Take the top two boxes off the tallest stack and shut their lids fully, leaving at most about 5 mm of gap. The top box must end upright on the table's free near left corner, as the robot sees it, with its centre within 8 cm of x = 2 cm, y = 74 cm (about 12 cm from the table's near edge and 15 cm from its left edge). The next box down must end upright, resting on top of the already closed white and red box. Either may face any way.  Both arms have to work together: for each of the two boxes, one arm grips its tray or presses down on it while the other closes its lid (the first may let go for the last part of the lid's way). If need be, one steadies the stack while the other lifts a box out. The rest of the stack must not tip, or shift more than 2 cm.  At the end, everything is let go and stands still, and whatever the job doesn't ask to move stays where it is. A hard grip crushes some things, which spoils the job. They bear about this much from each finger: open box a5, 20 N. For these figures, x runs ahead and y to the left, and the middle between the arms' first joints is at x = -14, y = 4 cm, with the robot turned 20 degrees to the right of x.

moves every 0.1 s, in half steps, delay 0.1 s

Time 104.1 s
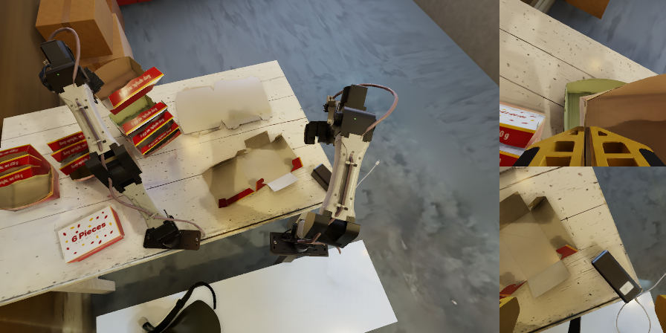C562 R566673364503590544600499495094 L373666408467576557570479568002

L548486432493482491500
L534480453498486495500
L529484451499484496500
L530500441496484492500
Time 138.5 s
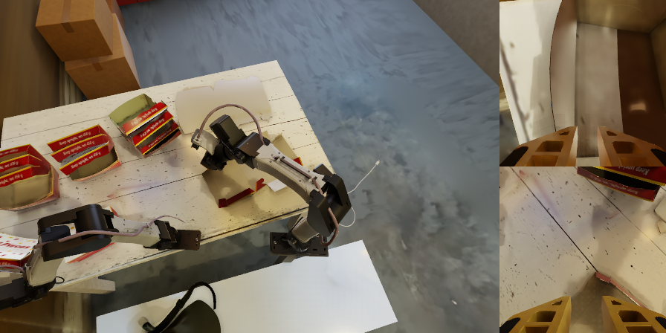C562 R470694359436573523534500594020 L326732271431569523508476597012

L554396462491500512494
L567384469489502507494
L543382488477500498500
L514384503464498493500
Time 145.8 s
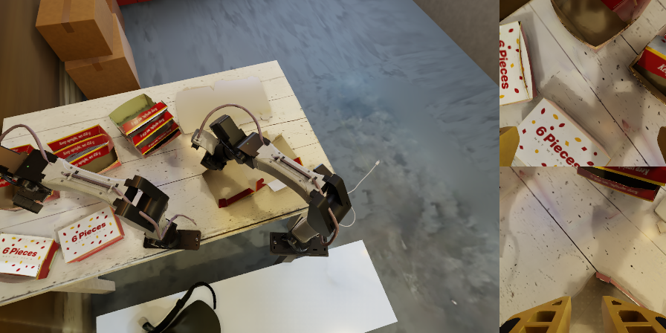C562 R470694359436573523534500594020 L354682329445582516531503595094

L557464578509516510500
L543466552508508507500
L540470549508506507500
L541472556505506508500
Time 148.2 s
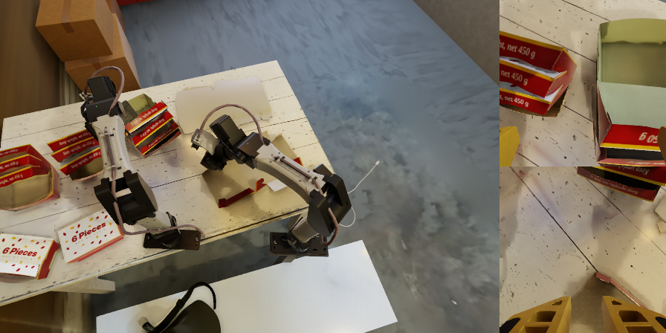C562 R470694359436573523534500594020 L388684390453578541569503573094

L516470591514508507500
L515472565512506507500
L497476561511502506500
L483474560511500504500
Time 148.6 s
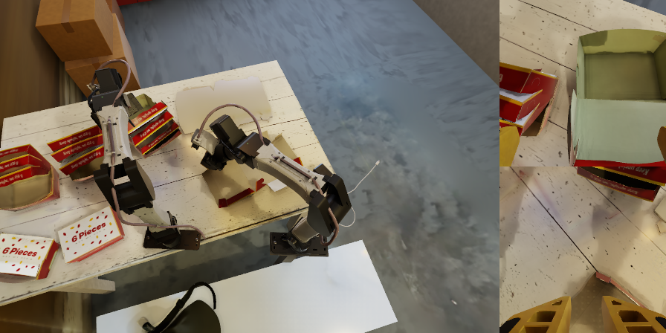C562 R470694359436573523534500594020 L389686400454577544572502570094

L476478566511500504500
L479482558509502503500
L486474538509502503500
L485468531511502504500
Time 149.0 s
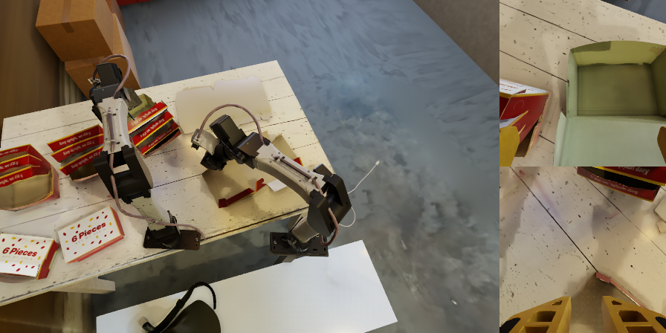C562 R470694359436573523534500594020 L385689409455577544572503569094

L485464531511500504500
L482466532511500504500
L485472531509500503500
L486472527509502503500
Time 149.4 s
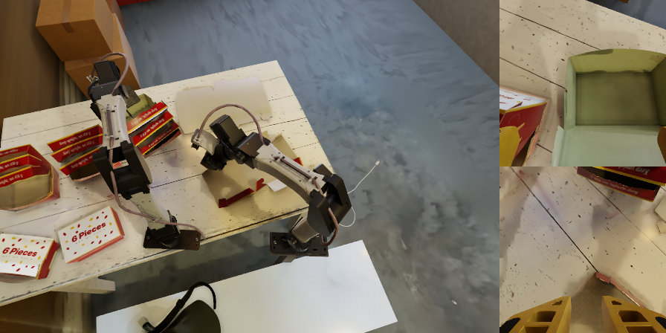C562 R470694359436573523534500594020 L383690412454577544572502570094

L489468526511502504500
L489468526511502504500
L489468526509502503500
L492468523509500503500
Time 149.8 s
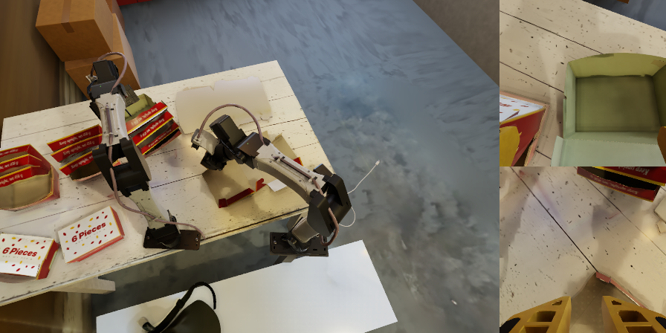C562 R470694359436573523534500594020 L381691414454577545572502569094

L496466518509500503500
L497464514509500503500
L498462512509500503500
L498464512509500503500
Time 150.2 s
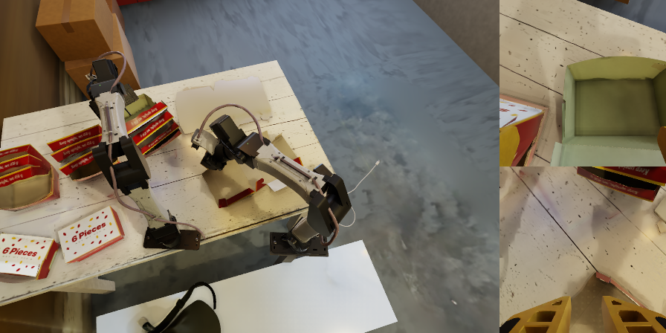C562 R470694359436573523534500594020 L380691415454577545572502569094

L498466510509500503500
L499472508508500503500
L501482504
L501488503
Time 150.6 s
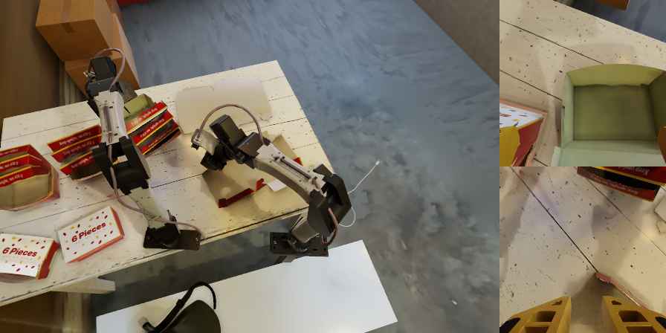C562 R470694359436573523534500594020 L380687416453575547572501570094

L502494501
L502494501
L502496501
L502496501
L502496501
L502496501
L502496501
L502496501
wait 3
L483512506500502489460
L465528515497504478460
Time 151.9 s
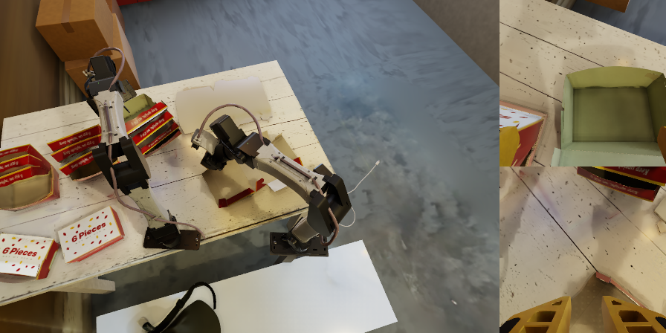C562 R470694359436573523534500594020 L380686417454574548572500569072

L449554522493508466460
L442584526487510459478
L464576523489512466490
L474572525493512468500
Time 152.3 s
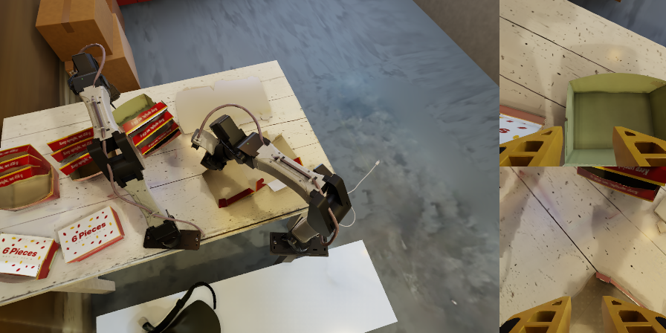C562 R470694359436573523534500594020 L369693419466582545571491570033

L474568525493514468500
L470566523494512470500
L470590512490508475500
L480600508487508478500
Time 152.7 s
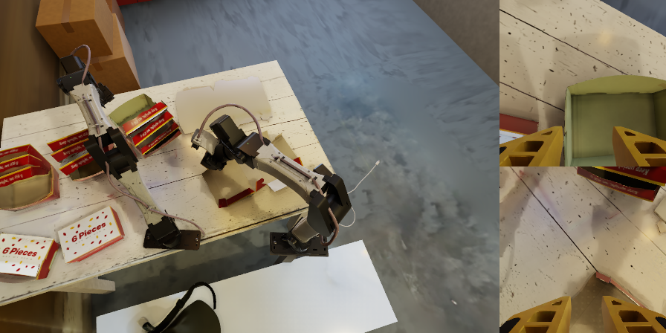C562 R470694359436573523534500594020 L364701422478587544571484568033

L488594504485508482500
L491586501485506484500
L495576496486504486500
L496568494487504489500
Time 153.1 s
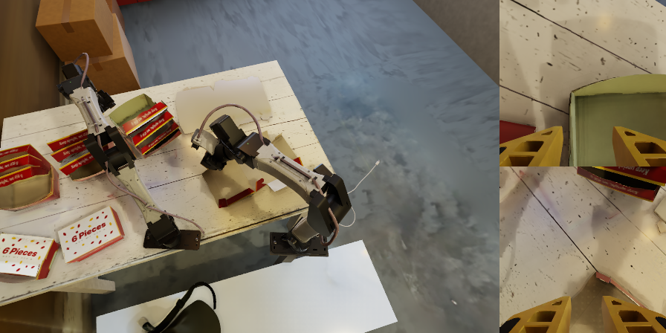C562 R470694359436573523534500594020 L362712423485591538571483568033

L498556493489504490500
L498552493491502490500
L498550493493502491500
L500550494493502491500
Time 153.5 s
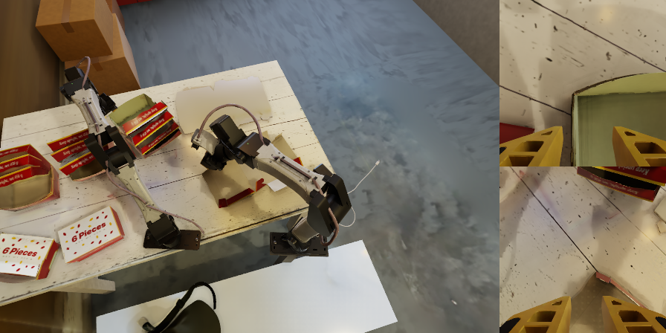C562 R470694359436573523534500594020 L362715423486592536571484568033

L501552492493502491500
L502558488491502490500
L505564487489502490500
L505562485491502490500
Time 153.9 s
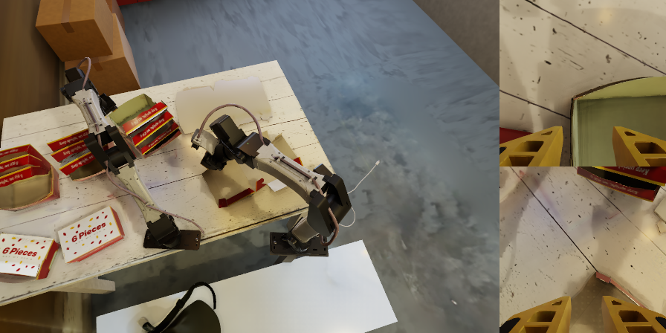C562 R470694359436573523534500594020 L362717424487592536571484568033

L505554487492502493500
L506544483491502490500
L505526487494502493500
L504522489496502494500
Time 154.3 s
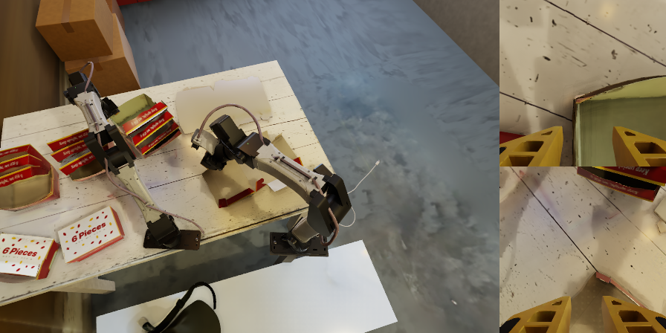C562 R470694359436573523534500594020 L362721424487593535571484568033

L504522489494502493500
L504522489494502493500
L502520488496502494500
L500518494
L502518494
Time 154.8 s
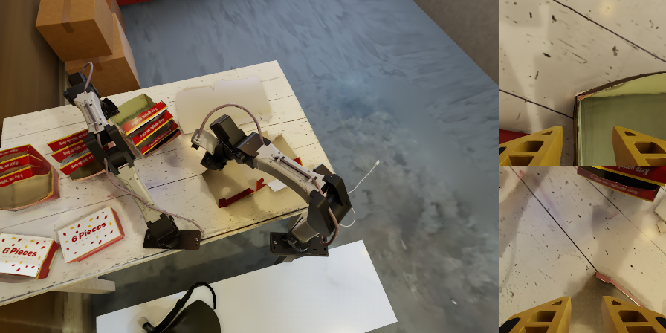C562 R470694359436573523534500594020 L362723422490594534571484568033

L503508499
L502508501
L502504501
hold
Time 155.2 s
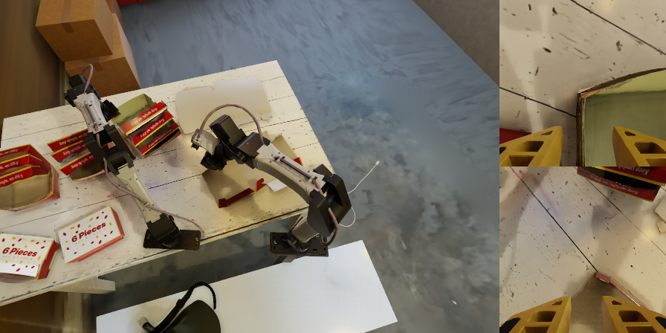C562 R470694359436573523534500594020 L362724422490594533571483568033

hold
hold
hold
hold
L500498500500500500488
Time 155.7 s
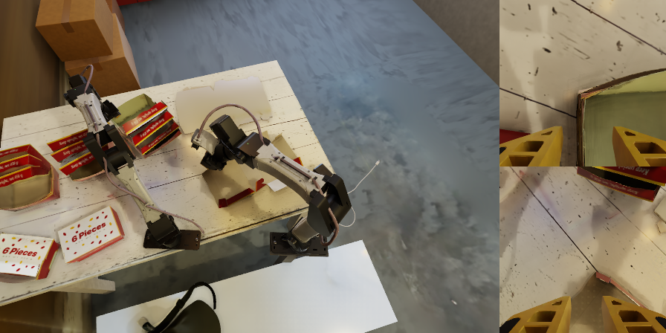C562 R470694359436573523534500594020 L362724422490594533571483568033

L498498499500500500488
L498498499499500502484
L498498499499502502489
L498498499499502502491
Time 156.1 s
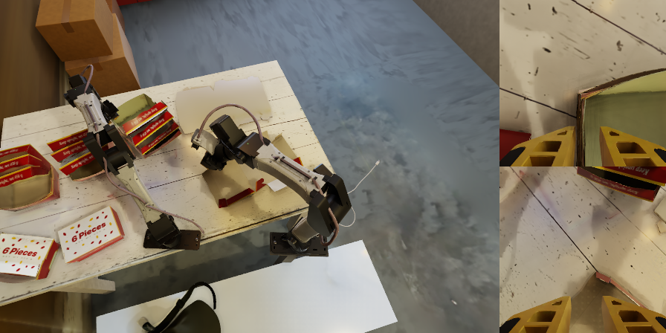C562 R470694359436573523534500594020 L362724422490594533571483568013

hold
hold
hold
hold
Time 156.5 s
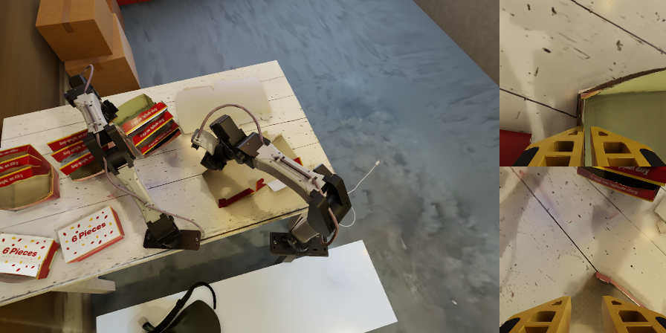C562 R470694359436573523534500594020 L362724422490594533572484567002

hold
L497498501500498500496
L497496501
L497496501
L496496505
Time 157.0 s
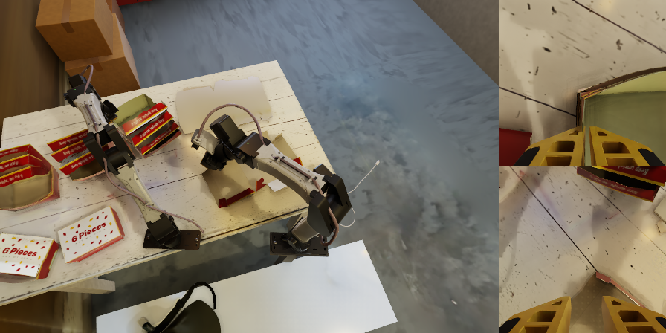C562 R470694359436573523534500594020 L362724422491594533572484567001

L496494505
L496490505500498500507
L493482506504498501500
L493476508506498502500
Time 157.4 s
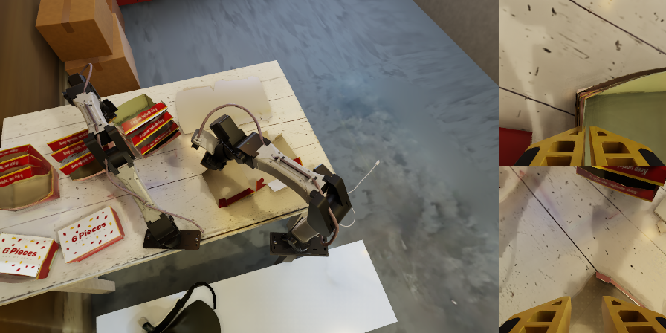C562 R470694359436573523534500594020 L362723422491594533572484567002

L495464507509498503500
L494452504511498504500
L495432502515498505500
L495406502521498508500
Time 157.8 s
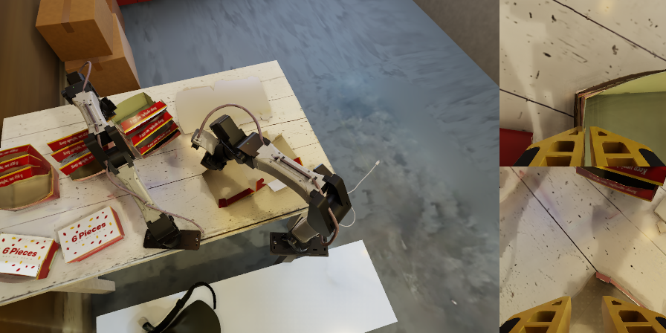C562 R470694359436573523534500594020 L362721423490594534572483567002

L495382502526498510500
L494356504531498514500
L498370506527498512500
L501398504523498508500
L504432501516500504500
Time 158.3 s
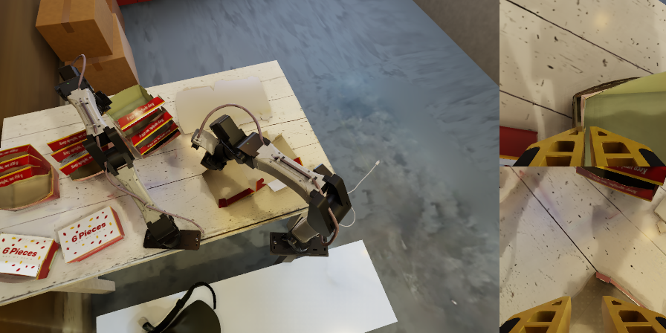C562 R470694359436573523534500594020 L360709424485590542573481566002

L505450498512500502500
L505452498512498502500
L505454498510498502500
L506460496508498501500
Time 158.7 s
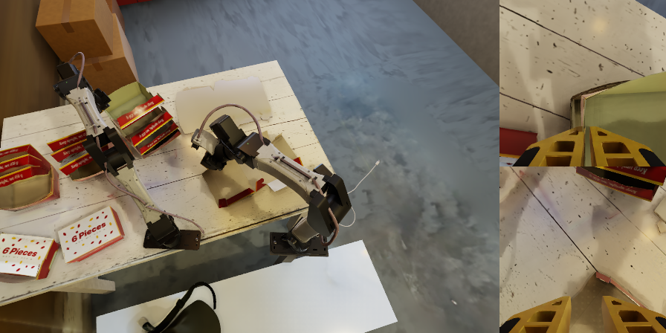C562 R470694359436573523534500594020 L361706424484588544573480565002

L503476497
L501490498
hold
L500506500
